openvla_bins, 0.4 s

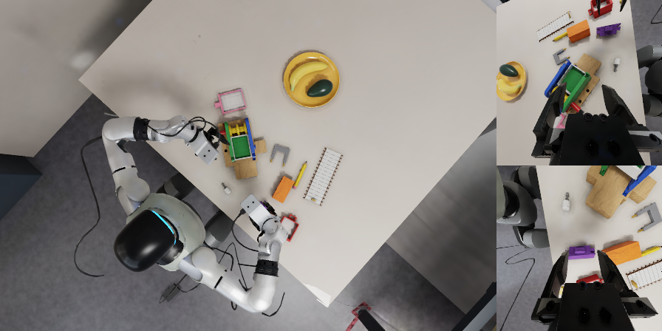R 31 143 1228, -29 -31 90, 74 -67 1, 49. L -86 -47 1181, 62 36 70, -69 68 27, 61. Camera 1327, 0 -4 -100

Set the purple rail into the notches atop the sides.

128 133 137 118 131 118 155 128 128 128 128 128 128 186
